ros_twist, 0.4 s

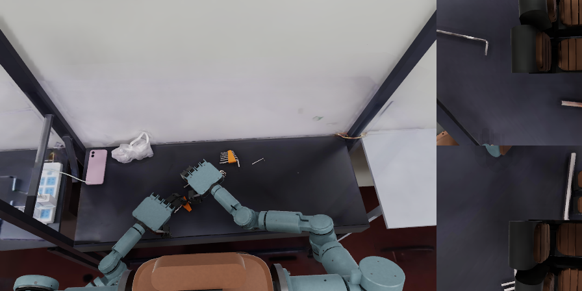R 422 27 23, -17 -12 -98, -96 -22 19, 78, tips -75 -64 115, -95 -155 118, -72 -167 115, -14 -82 62, 6 -92 54. L 304 135 22, -17 3 -98, 95 -26 -18, 118, tips -80 58 118, -106 188 105, -82 202 100, -12 82 61, 8 92 53. Camera -28 -20 1284, 45 -3 -89, -5 -100 1

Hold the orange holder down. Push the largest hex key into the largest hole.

right_twist: {linear: {x: -0.020, y: -0.011, z: -0.002}, angular: {x: 0.00, y: 0.00, z: 0.00}}
right_gripper: {position: 0.077}
right_thumb: {thumb_x: 0.000, thumb_y: 0.000, thumb_z: 0.000}
right_index: {index_x: 0.000, index_y: 0.000, index_z: 0.000}
right_middle: {middle_x: 0.000, middle_y: 0.000, middle_z: 0.000}
right_ring: {ring_x: 0.000, ring_y: 0.000, ring_z: 0.000}
right_little: {little_x: 0.000, little_y: 0.000, little_z: 0.000}
left_twist: {linear: {x: 0.000, y: 0.000, z: 0.000}, angular: {x: 0.00, y: 0.00, z: 0.00}}
left_gripper: {position: 0.117}
left_thumb: {thumb_x: 0.000, thumb_y: 0.000, thumb_z: 0.000}
left_index: {index_x: 0.000, index_y: 0.000, index_z: 0.000}
left_middle: {middle_x: 0.000, middle_y: 0.000, middle_z: 0.000}
left_ring: {ring_x: 0.000, ring_y: 0.000, ring_z: 0.000}
left_little: {little_x: 0.000, little_y: 0.000, little_z: 0.000}
